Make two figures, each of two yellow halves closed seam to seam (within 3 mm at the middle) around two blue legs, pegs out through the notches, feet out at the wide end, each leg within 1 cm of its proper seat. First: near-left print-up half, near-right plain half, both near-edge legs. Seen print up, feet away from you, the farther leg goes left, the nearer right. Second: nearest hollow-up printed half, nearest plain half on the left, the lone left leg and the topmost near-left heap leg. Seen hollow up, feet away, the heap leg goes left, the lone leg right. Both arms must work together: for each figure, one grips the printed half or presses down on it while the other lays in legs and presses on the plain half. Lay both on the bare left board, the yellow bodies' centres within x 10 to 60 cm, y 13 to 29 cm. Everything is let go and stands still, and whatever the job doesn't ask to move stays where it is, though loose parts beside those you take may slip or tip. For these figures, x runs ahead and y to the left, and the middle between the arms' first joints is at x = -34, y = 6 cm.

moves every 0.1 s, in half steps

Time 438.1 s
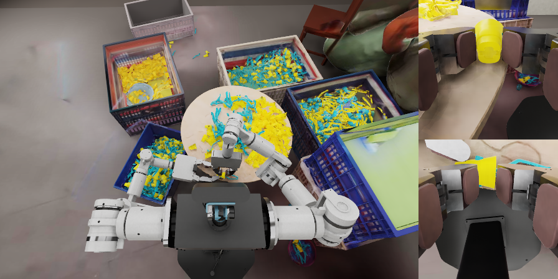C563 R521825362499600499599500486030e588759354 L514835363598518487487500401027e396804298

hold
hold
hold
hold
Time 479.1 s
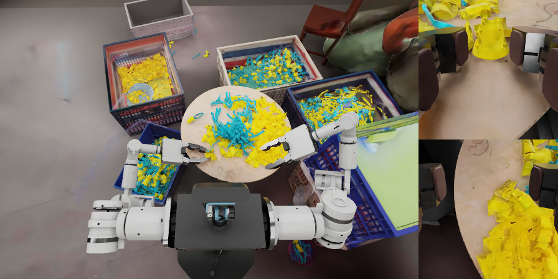C563 R580796375436576494491500600100e664771329 L492833395591540507508500400057e395800308

L501502499501500501494
L500500500501500501494e510502496
hold
hold
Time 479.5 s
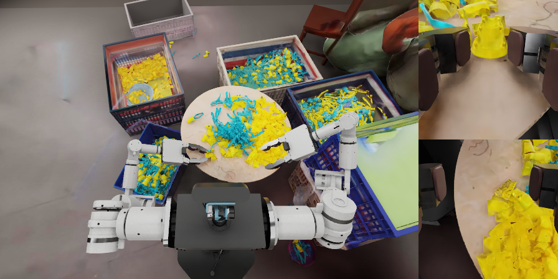C563 R580796375436576494491500600100e664771329 L493833395591541507508501400050e396801307

hold
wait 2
L500500500500500500495
L500500500500500500495
hold
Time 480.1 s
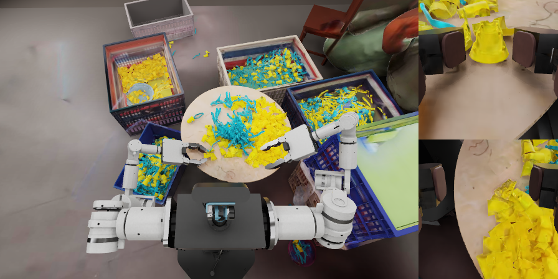C563 R580796375436576494491500600100e664771329 L493833395591541507508501400042e396801307

L500500500500500500495
hold
L500500500500500500506
hold
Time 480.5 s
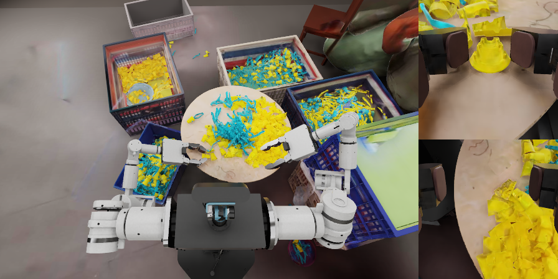C563 R580796375436576494491500600100e664771329 L493833395591541507508501400037e396801307

hold
hold
hold
hold
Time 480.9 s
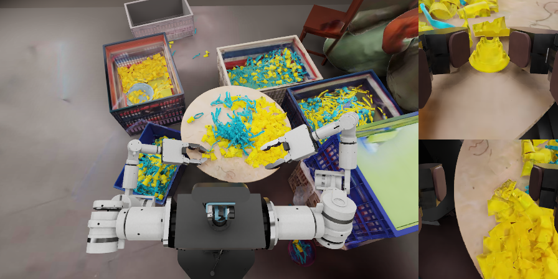C563 R580796375436576494491500600100e664771329 L493833395591541507508501400037e396801307

L500500500500500500505
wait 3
L499492499
L497486500
L496482501
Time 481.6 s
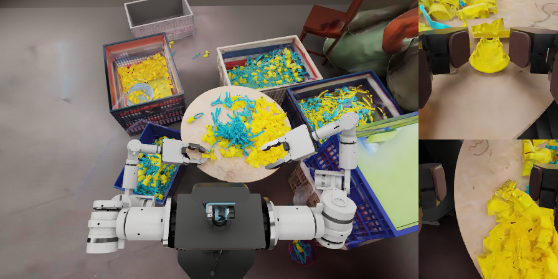C563 R580796375436576494491500600100e664771329 L492833394591541507507500400037e396801307

L496478501
L496472501
L496468501
L494466500
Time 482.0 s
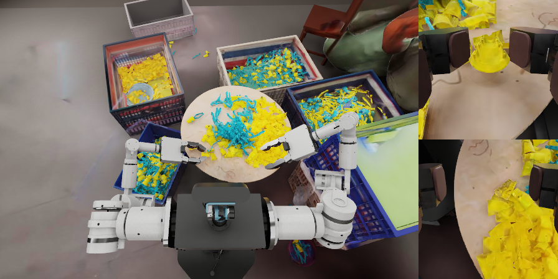C563 R580796375436576494491500600100e664771329 L492826394591541507507500400037e396800309

L494464500
L496478501
L500494503
hold
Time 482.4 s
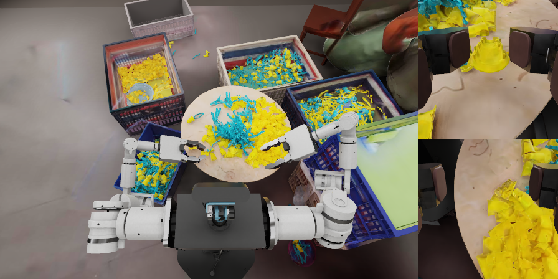C563 R580796375436576494491500600100e664771329 L491822394591541507507501400037e395800309

hold
L507498496490496498500
L516496491479490498500
L529494484465484497500
L539492478455480498500
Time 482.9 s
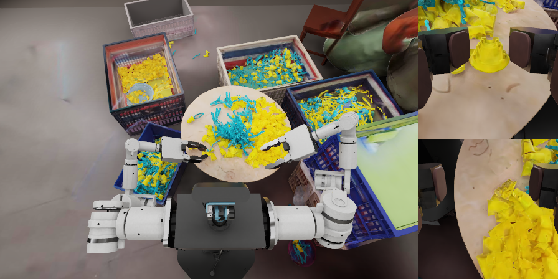C563 R580796375436576494491500600100e664771329 L495821393591541508517480404037e399801308

L551490473445478496500
L557488470438476494500
L558488469432476494500
L558486469432476494500
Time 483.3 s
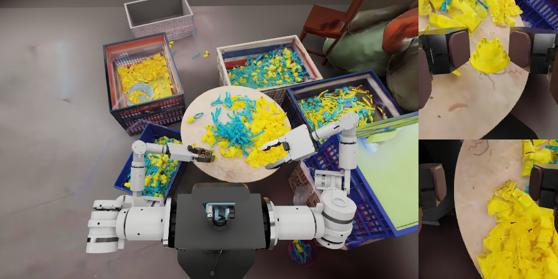C563 R580796375436576494491500600100e664771329 L506819387591540504531437429037e409802306

L558486469432478494500
L560486468431478495500e526500496
L560486470432478497500e515502492
L557492468431478498500
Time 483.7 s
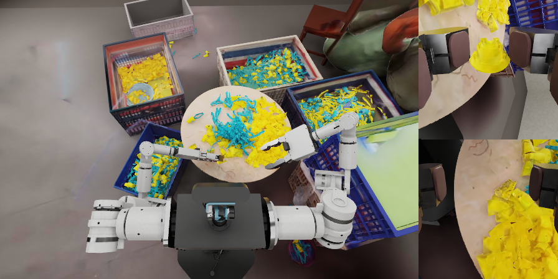C563 R580796375436576494491500600100e664771329 L518817381592539499538410477037e416802305

L558494472432476499500
L558498475435476500500e516504485
L559506476435476500500e502506485
L554520476433476504500
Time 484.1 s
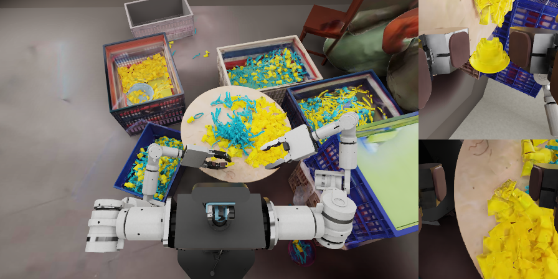C563 R580796375436576494491500600100e664771329 L530817376592538498537412531037e422802301

L556516479433474504500
L560514480433472501500e525502477
L560516480433470501500e514504474
L555524474433472504500
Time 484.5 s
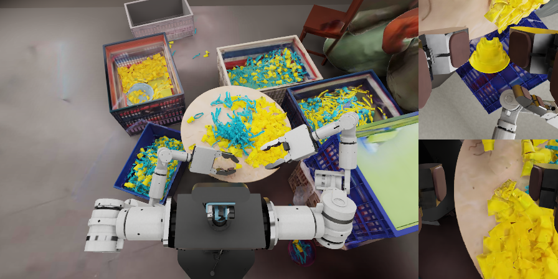C563 R580796375436576494491500600100e664771329 L541821373592539498526442577037e429802296

L558518477433470504500
L560514480435468502500e536496468
L558514480441470500500e506504471
L549522477445474501500
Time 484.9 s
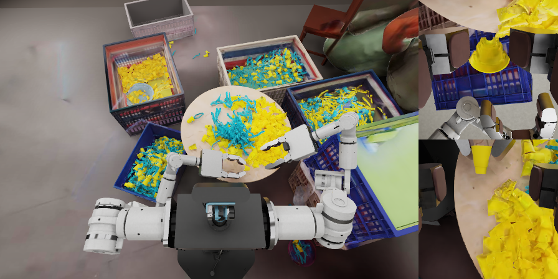C563 R580796375436576494491500600100e664771329 L552823370592539500508480598037e437802290

L533528483462480502500
L523526490479488500500e479510486
L510528493490494501500e457514501
L500530494
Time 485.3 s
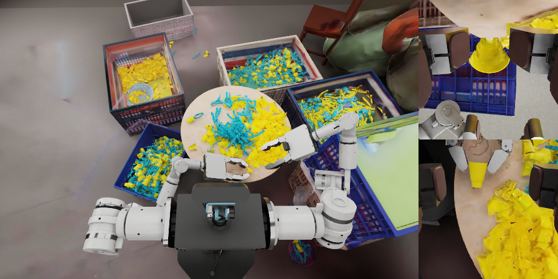C563 R580796375436576494491500600100e664771329 L557829368591541502498500600037e434803287

L499520499
L500514500e454510515
L500510500e441512521
L497512497
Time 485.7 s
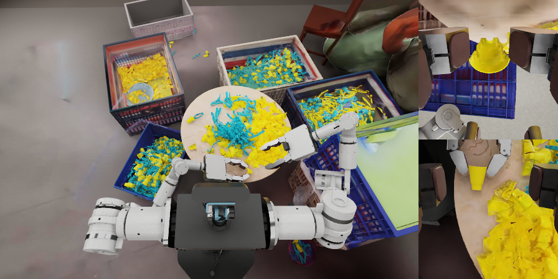C563 R580796375436576494491500600100e664771329 L557833367591541502498500600037e426805290

L499506499500500500511
L500502500500500500511e456506520
L500502500500500500516e442506528
L496506498501502501517
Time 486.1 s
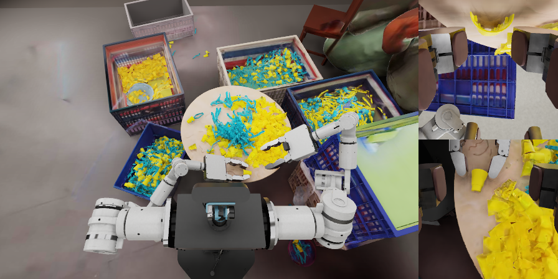C563 R580796375436576494491500600100e664771329 L557833367591541502498500600058e419805293

L497504500
Le459500521
L496492498e446500527
L489490497
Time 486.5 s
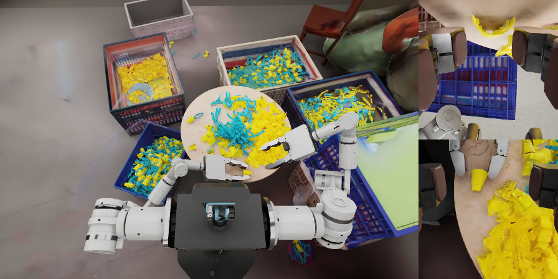C563 R580796375436576494491500600100e664771329 L557833367591541502498500600058e415806295

L486476499
L483470499
L479460500e456496523
L476456500e452496527
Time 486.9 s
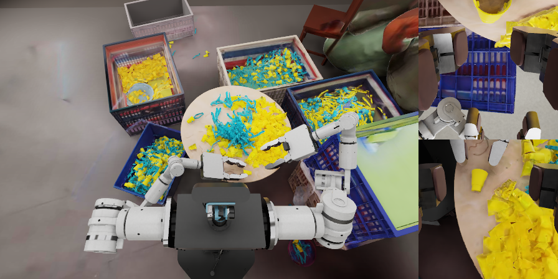C563 R580796375436576494491500600100e664771329 L553826367591541502498500600059e411805297

L486474499
L497492497
L500500497
hold
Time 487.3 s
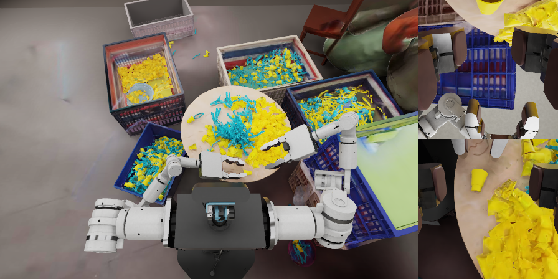C563 R580796375436576494491500600100e664771329 L551823368591541502498499600059e409805298

hold
hold
hold
hold
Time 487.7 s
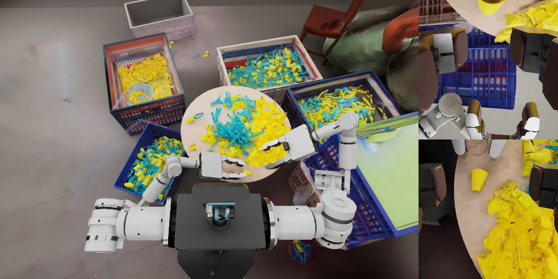C563 R580796375436576494491500600100e664771329 L551823367591541502498500600059e408805299

hold
hold
hold
hold
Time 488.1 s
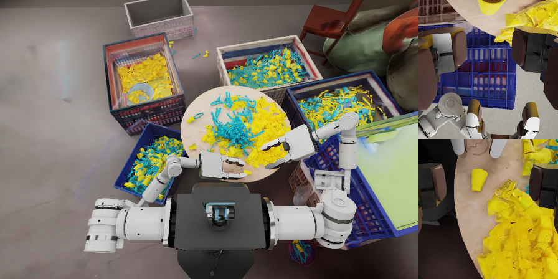C563 R580796375436576494491500600100e664771329 L551823367591541502498500600060e408805299

hold
hold
hold
hold
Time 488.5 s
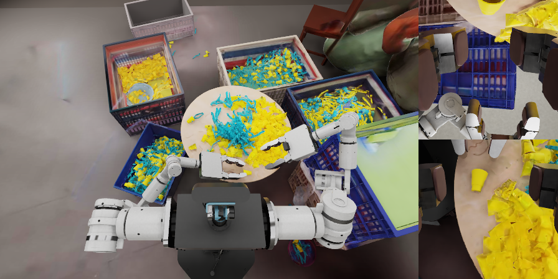C563 R580796375436576494491500600100e664771329 L551823367591541502498500600059e408805299

hold
hold
hold
hold
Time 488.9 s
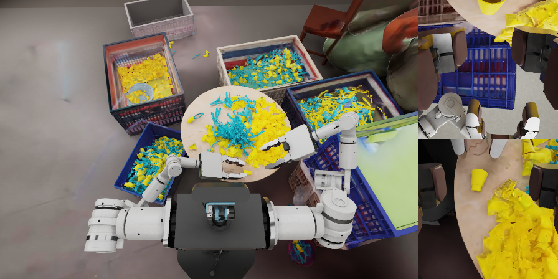C563 R580796375436576494491500600100e664771329 L551823367591541502498500600058e408805299

hold
hold
hold
hold
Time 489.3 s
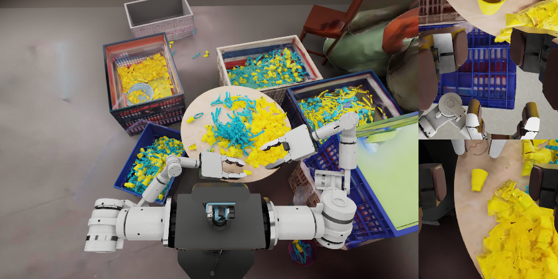C563 R580796375436576494491500600100e664771329 L551823367591541502498500600059e408805299

hold
hold
hold
hold
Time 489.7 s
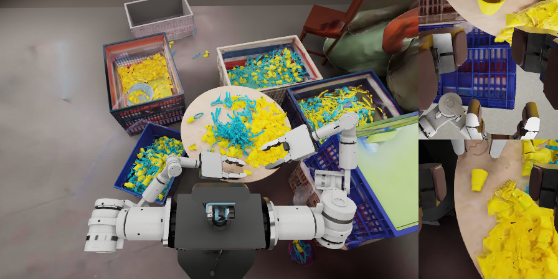C563 R580796375436576494491500600100e664771329 L551823367591541502498500600058e408805299

hold
hold
hold
hold
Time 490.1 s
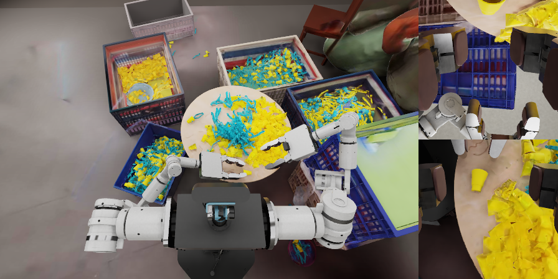C563 R580796375436576494491500600100e664771329 L551823367591541502498500600059e408805299

hold
hold
hold
hold
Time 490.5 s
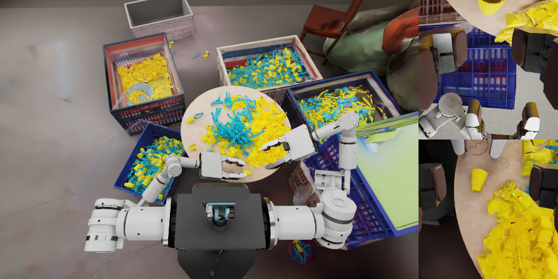C563 R580796375436576494491500600100e664771329 L551823367591541502498500600058e408805299

hold
hold
hold
hold
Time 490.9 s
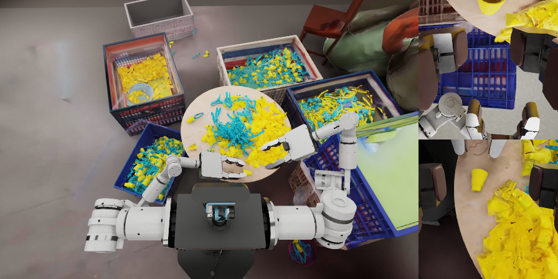C563 R580796375436576494491500600100e664771329 L551823367591541502498500600059e408805299

hold
hold
hold
hold
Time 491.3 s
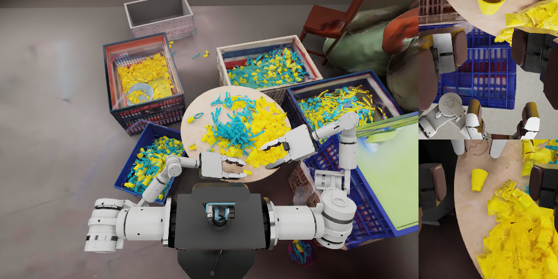C563 R580796375436576494491500600100e664771329 L551823367591541502498500600058e408805299

hold
hold
hold
hold
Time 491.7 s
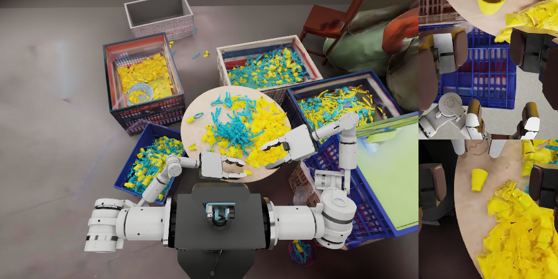C563 R580796375436576494491500600100e664771329 L551823367591541502498500600059e408805299

hold
hold
hold
hold
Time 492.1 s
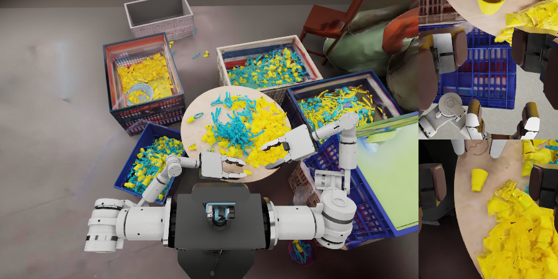C563 R580796375436576494491500600100e664771329 L551823367591541502498500600060e408805299

hold
hold
hold
hold
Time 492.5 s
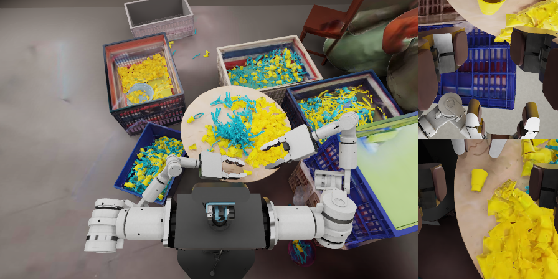C563 R580796375436576494491500600100e664771329 L551823367591541502498500600059e408805299

hold
hold
hold
hold
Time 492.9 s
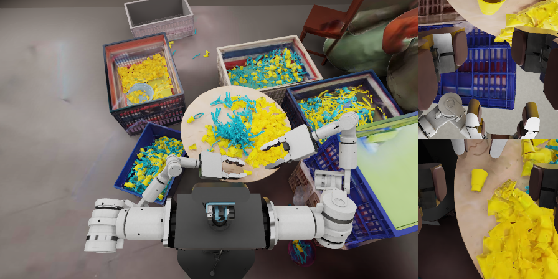C563 R580796375436576494491500600100e664771329 L551823367591541502498500600058e408805299

hold
hold
hold
hold
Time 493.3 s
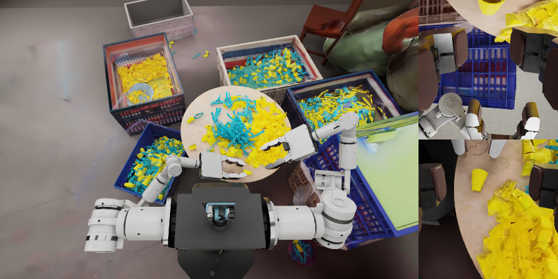C563 R580796375436576494491500600100e664771329 L551823367591541502498500600059e408805299

hold
hold
hold
hold
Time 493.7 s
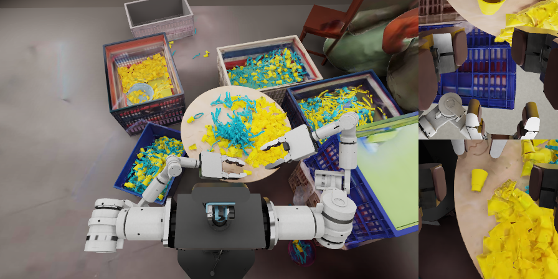C563 R580796375436576494491500600100e664771329 L551823367591541502498500600060e408805299

hold
hold
hold
hold
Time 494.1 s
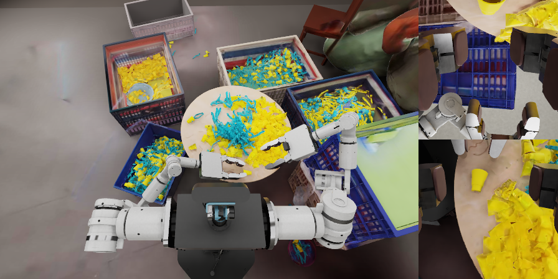C563 R580796375436576494491500600100e664771329 L551823367591541502498500600059e408805299

hold
hold
hold
hold
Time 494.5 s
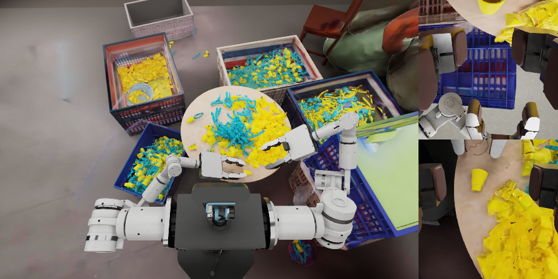C563 R580796375436576494491500600100e664771329 L551823367591541502498500600058e408805299

hold
hold
hold
hold
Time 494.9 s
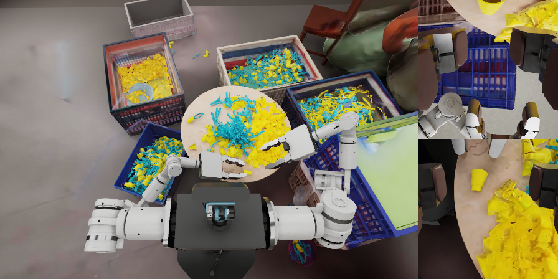C563 R580796375436576494491500600100e664771329 L551823367591541502498500600059e408805299

hold
hold
hold
hold
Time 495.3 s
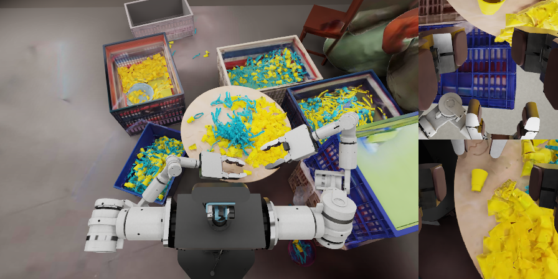C563 R580796375436576494491500600100e664771329 L551823367591541502498500600058e408805299

hold
hold
L494494505507508502500
L489488512513516502500
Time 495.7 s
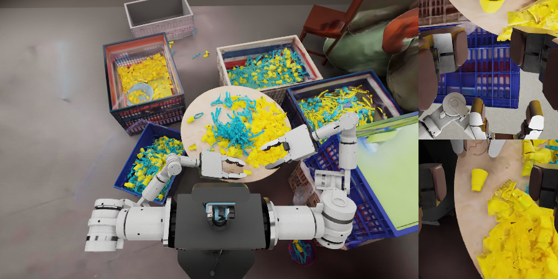C563 R580796375436576494491500600100e664771329 L551822367591541499502497600059e406804303

L479482527528524507512
L468476537539528510508
L461468546550532514500
L456464550559534517500
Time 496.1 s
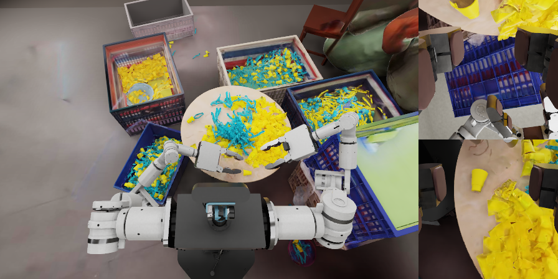C563 R580796375436576494491500600100e664771329 L544818374586550494525468591067e401796322

L456464550561534517509
L455464549561534517510
L455472549557536518500
L457480547556536520500
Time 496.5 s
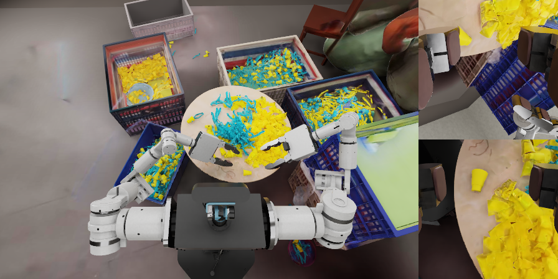C563 R580796375436576494491500600100e664771329 L535811383578563497552439559075e396783339

L456488550555538523511
L457492547554540524509
L456492550554540524500
L455494549555540523500
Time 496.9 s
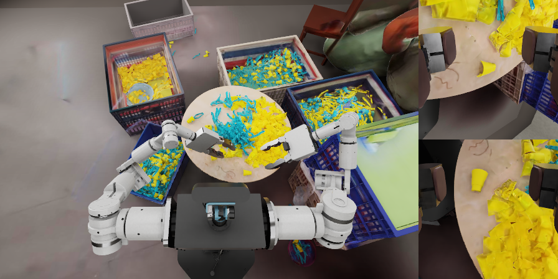C563 R580796375436576494491500600100e664771329 L526810393566575504574434513084e394770350

L455500549554542524511
L457506545550542525508e504468523
L457512545547544525500e512476516
L460520542544546528500
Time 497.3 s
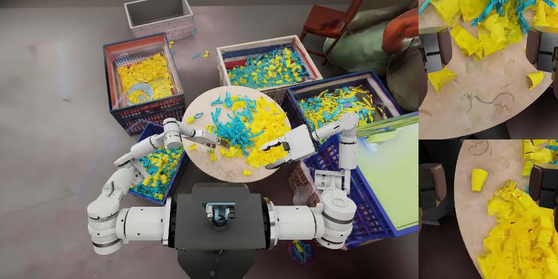C563 R580796375436576494491500600100e664771329 L517813403554583514581454464093e393763355

L458524546542548529511
L458526546542548529508e511492506
L460524542540540526500e517516495
L472522528533536522500
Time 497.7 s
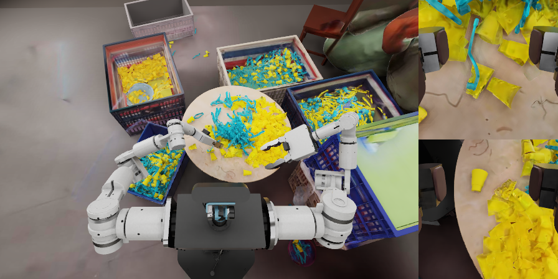C563 R580796375436576494491500600100e664771329 L508818412542587525570486430100e394761357

L479518519526526517500
L482514516521516511500e510538478
L491506505511508503500e515540478
L502506493
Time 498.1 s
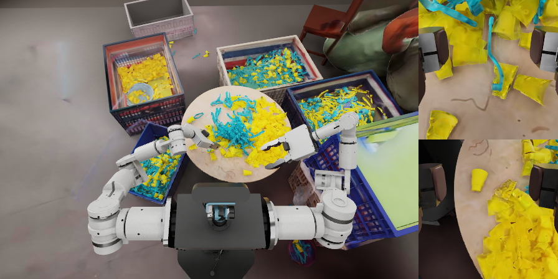C563 R580796375436576494491500600100e664771329 L504820415539587532562501422101e395765355

hold
hold
hold
L506510500502502511481
L511516501503504521481
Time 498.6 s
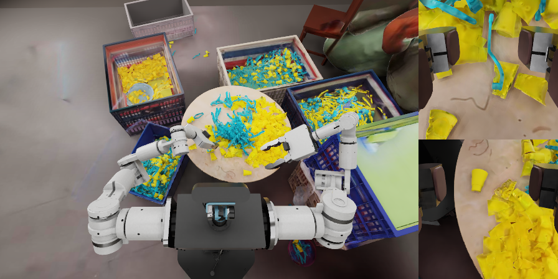C563 R580796375436576494491500600100e664771329 L505822415535588532562504421079e398765355

L517514501509504522484e584510500
L515514502515504519479e580534481
L520520493518502511486
L516522494521502508481
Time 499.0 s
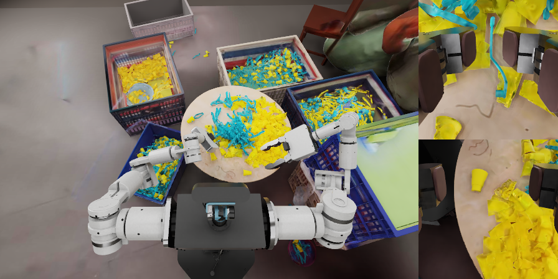C563 R580796375436576494491500600100e664771329 L507825416525587542559521422041e411769353

L509524495515502505491e532560452
L510524496506502500490e525554453
L507524499
L504520502503500497500
